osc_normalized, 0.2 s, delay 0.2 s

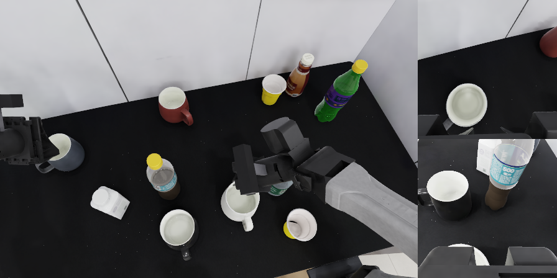R 310 -116 107, 20 73 -66, 98 -15 13, 7. L 500 306 152, 51 -33 -80, -37 -92 15, 36. Camera 152 1 749, 41 -12 -90, -28 -96 0

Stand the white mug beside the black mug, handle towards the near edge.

[0.003, 0.002, -0.026, 0.000, 0.000, 0.000, 1.00, 0.000, 0.000, 0.000, 0.000, 0.000, 0.000, 0.03]
